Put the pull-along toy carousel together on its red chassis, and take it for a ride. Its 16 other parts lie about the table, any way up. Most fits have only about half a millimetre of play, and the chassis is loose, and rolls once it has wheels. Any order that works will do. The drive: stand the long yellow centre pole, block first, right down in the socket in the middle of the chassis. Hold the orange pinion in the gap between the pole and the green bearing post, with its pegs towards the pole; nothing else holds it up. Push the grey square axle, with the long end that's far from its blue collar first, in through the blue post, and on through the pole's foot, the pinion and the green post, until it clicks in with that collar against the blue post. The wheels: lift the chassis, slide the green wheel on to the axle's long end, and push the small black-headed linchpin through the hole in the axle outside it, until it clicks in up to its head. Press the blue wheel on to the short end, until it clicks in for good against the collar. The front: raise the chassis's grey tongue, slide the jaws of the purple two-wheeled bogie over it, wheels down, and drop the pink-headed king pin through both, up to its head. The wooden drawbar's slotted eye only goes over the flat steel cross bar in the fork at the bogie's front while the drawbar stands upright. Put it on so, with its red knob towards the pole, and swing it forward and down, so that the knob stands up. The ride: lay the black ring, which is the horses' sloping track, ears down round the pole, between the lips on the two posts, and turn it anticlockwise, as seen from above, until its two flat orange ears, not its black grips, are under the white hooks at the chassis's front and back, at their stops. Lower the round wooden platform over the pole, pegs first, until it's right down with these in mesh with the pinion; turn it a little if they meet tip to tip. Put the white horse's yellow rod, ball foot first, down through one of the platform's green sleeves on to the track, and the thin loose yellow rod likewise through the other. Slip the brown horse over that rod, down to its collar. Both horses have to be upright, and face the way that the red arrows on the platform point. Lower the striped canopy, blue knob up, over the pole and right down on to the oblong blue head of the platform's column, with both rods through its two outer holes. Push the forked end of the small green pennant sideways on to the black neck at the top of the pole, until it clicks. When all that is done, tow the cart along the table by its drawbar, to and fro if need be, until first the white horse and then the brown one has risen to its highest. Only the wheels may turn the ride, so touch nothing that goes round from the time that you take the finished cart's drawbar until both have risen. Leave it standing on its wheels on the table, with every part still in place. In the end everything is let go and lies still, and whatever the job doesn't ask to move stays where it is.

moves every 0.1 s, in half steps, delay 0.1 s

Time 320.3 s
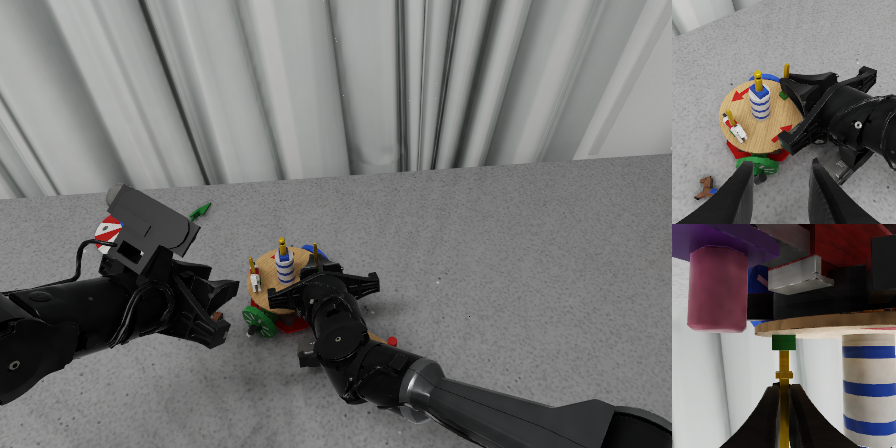C549 R493641354484539591401500483004 L469607321543564564583500444027

R502504498
R502504498
R502504498
R502504498
hold
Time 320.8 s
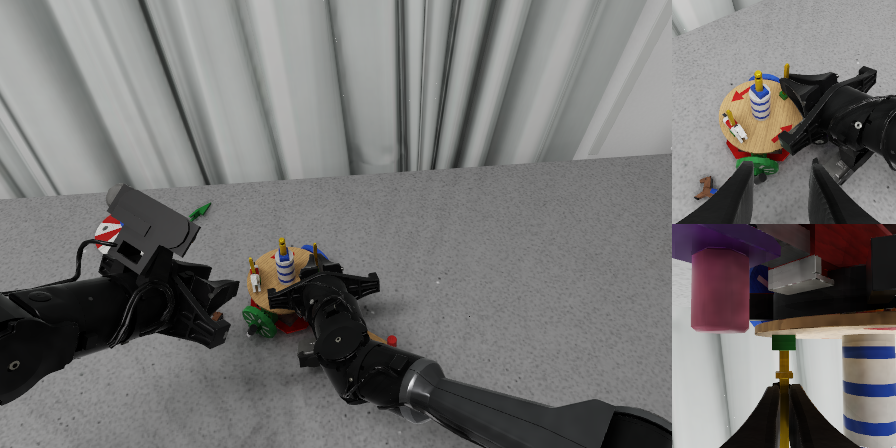C549 R493641354484539591401500483004 L469607321543564564583500444027

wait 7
R500502500498502500527 L476526504494514520500
R500502500498502500527 L449552505489526537500
R505486468500502500518 L440582521484540547540
R510462439 L445602529480548544540
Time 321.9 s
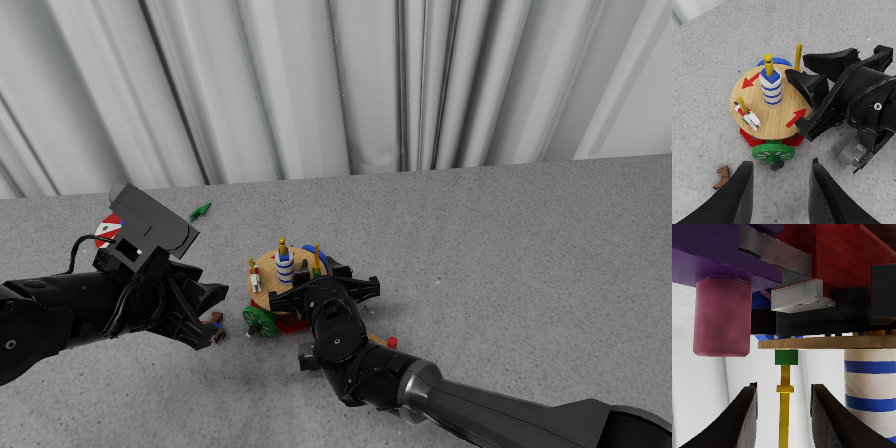C549 R494643353486541590401500484028 L464612323539571558578508438035

R509460449 L454614540479552534534
R504464474 L458620542477556526514
R502476496 L464620541481556514500
R502482500 L468618537482554504500
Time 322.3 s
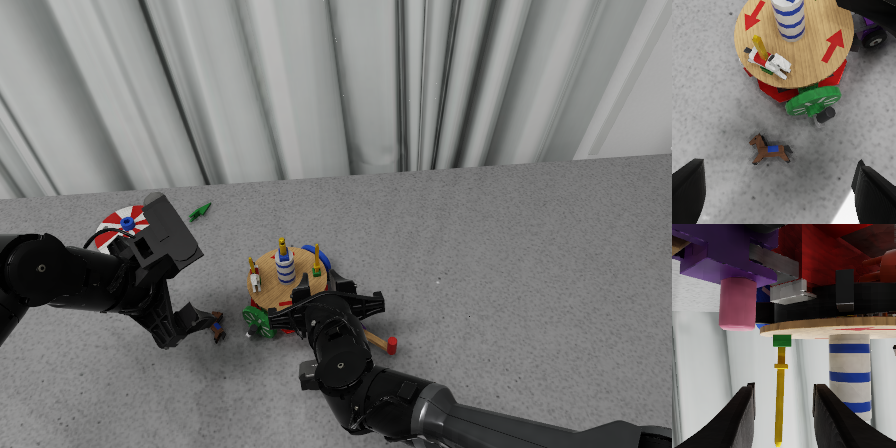C549 R494640346486541590401501484030 L454631332536585540556515418075

R500482500 L483604527486546497500
R500484500 L495590516487538491500
R498488500 L508564503489528489500
R498492502 L512548497491520487500
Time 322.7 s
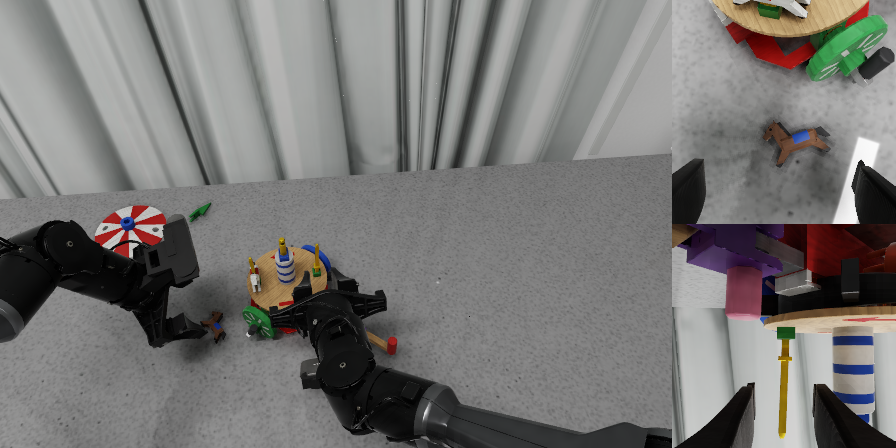C549 R495639346486540591401501485030 L449652340541588524533510406075

R498494502 L515522489493512489500
R498494502 L514502481493506489500
R498494502 L514492475493504489500
R498496502 L515488473493502489500
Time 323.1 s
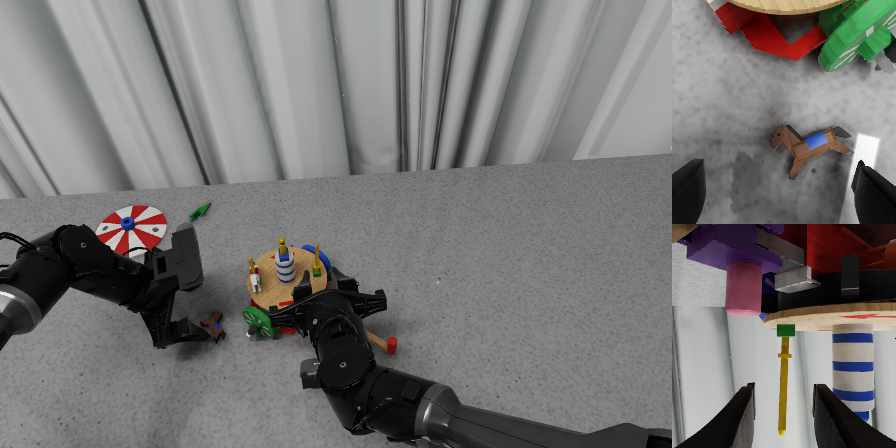C549 R495638346486540591401501484030 L449656342542588523529510405075

L515488473491502489500
L515488471491502489500
L511490473493504491500
L506492478495504493500
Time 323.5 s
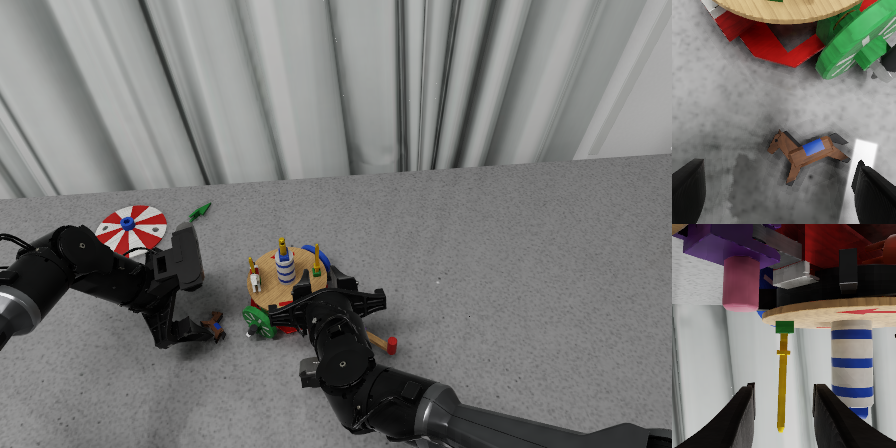C549 R495638346486539591401500484030 L450656342545587522530509405075

L503494486
L503496492
hold
hold
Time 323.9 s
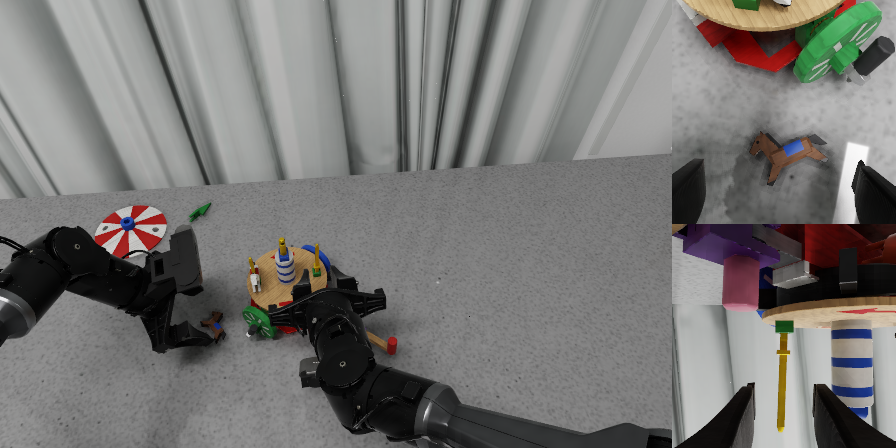C549 R495638346486539591401500484030 L451655339547586520528507404075

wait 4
L508514503496500500500
L514528503494502499500
L520536504492502499500
L526542504492504499500
L524538504492504499500
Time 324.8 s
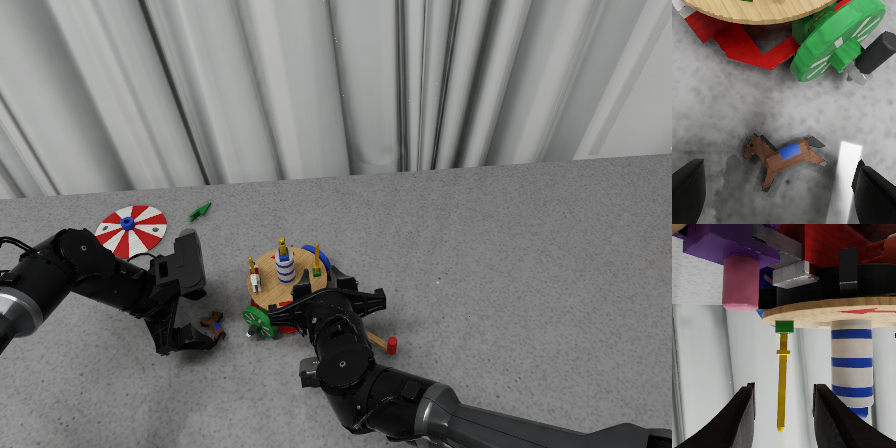C549 R495638346486539591401500484030 L452659339547587516528502404075

L522532506494504499500
L517522508
L513514509
L511506509
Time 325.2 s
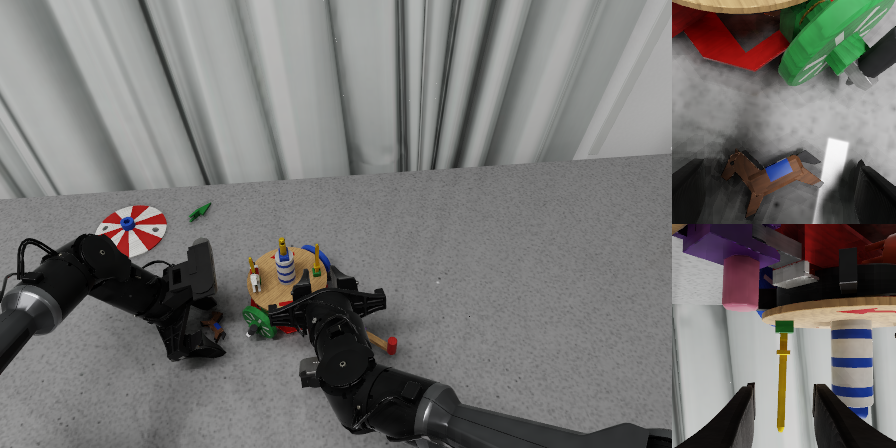C549 R495638346486539591401500484030 L454663339548587512526499404075

L507504509
L507502507
L507502507
L507502507
L507502507
L505502507
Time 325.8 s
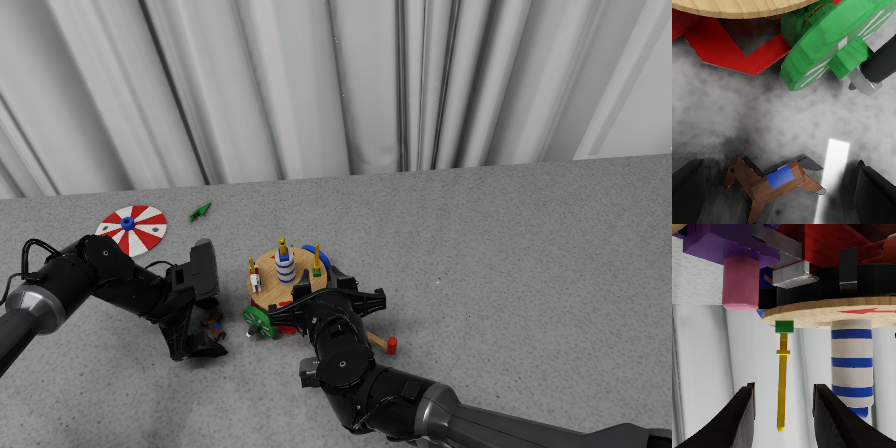C549 R495638346486539591401500484030 L455664339548587512526499403075

L501498506
L502498504
hold
hold
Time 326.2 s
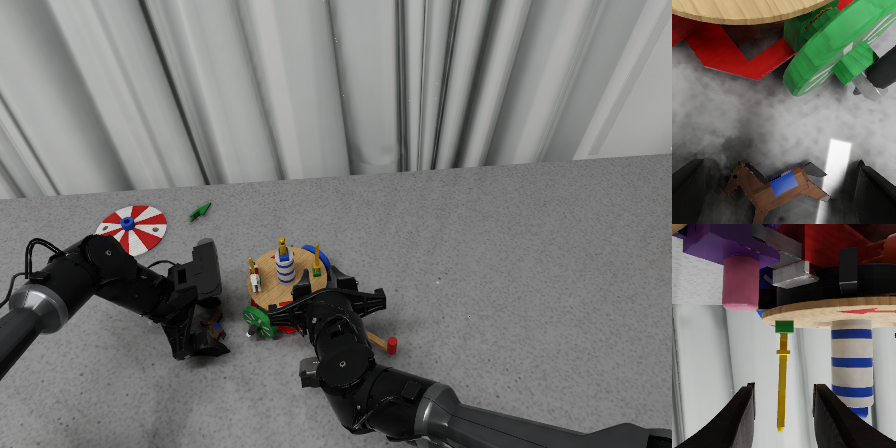C549 R495638346486539591401500484030 L455664339548587512526500403075

L500498500500500500460
L500500500500500500460
L498500500500500500460
L500500500500500500460
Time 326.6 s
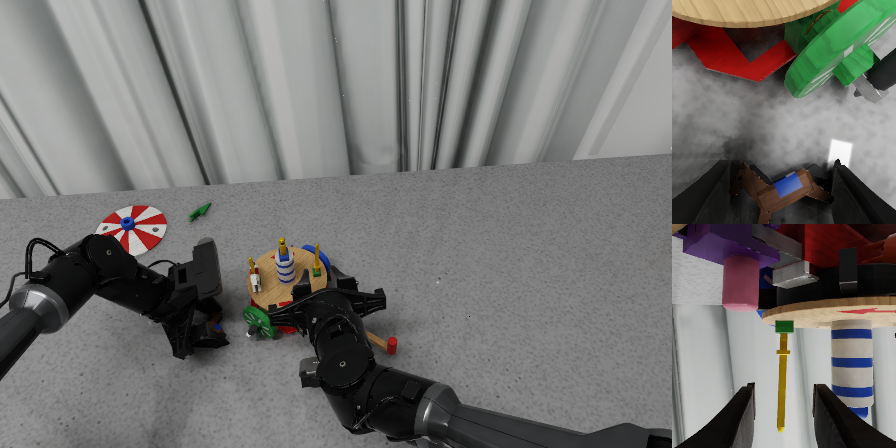C549 R495638346486539591401500484030 L455664340548587513526500403050

L500500500500500500460
L500500500500500500460
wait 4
R527466492492514521500 L498470500
R552434485482528543500 L500440500
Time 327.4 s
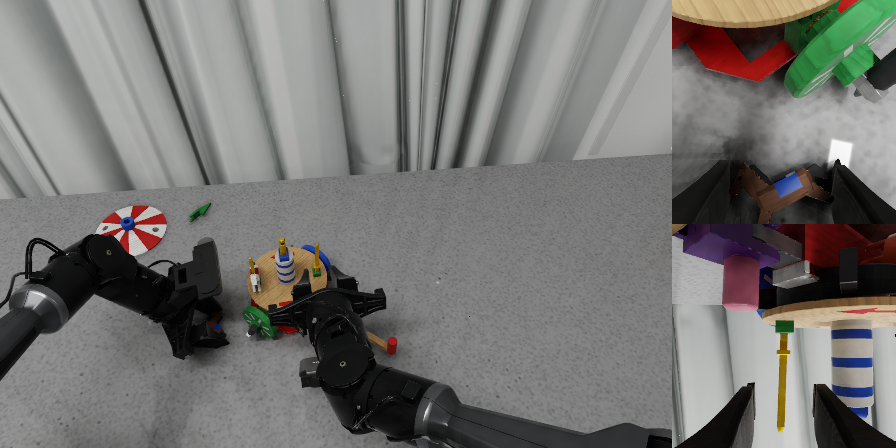C549 R495638346486540591401499485030 L455663340548587513526500403050

R558428483473538558500 L466432525517488516490
R552440485468540563500 L431436548533478531490
R534466485464538565500 L407434568549468539490
R517478486464534567500 L398428585559462538490
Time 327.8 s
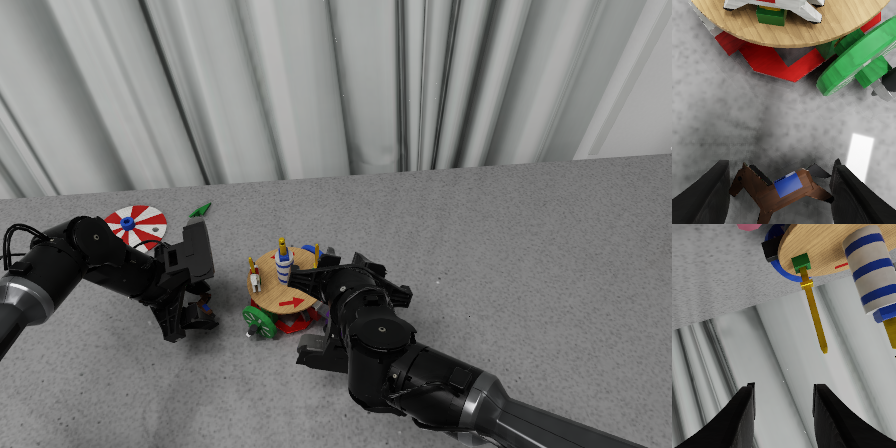C549 R504625344492550587407466511030 L449653346536589528532516407050

R501484488461532571500 L399416591567458532490
R489486489461530573500 L399408591570458527490
R475484490463528575500 L410398586575460519490
R467484489463528577500 L418386583579464513490
